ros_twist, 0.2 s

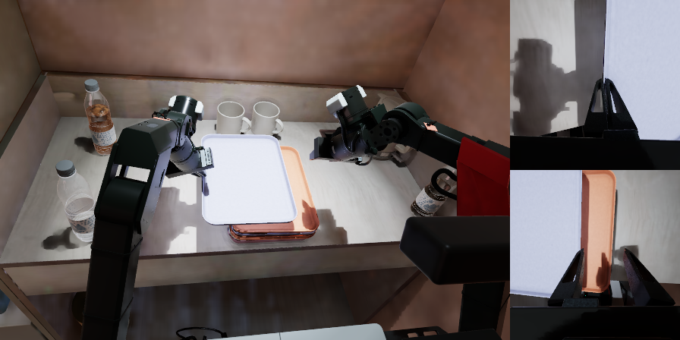R 398 -100 226, 56 13 -82, 3 -99 -13, 44. L 436 173 122, 37 -28 -89, 2 -95 31, 1. Camera -123 189 719, 68 -18 -71, -11 -98 14

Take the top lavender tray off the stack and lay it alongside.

right_twist: {linear: {x: 0.032, y: -0.023, z: -0.121}, angular: {x: 0.19, y: 0.24, z: 0.00}}
right_gripper: {position: 0.018}
left_twist: {linear: {x: 0.000, y: 0.000, z: 0.000}, angular: {x: 0.00, y: 0.00, z: 0.00}}
left_gripper: {position: 0.000}
